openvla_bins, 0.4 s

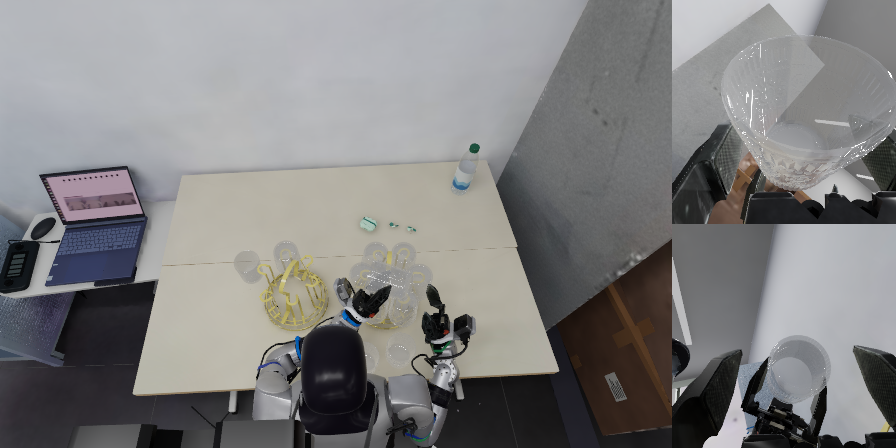R 214 180 883, -35 -80 -48, 27 -58 77, 82. L 120 134 886, 62 -72 -31, -12 30 -95, 75. Camera 1128, -3 -55 -83

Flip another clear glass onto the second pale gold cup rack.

128 128 128 128 128 128 255 138 122 123 123 134 129 181
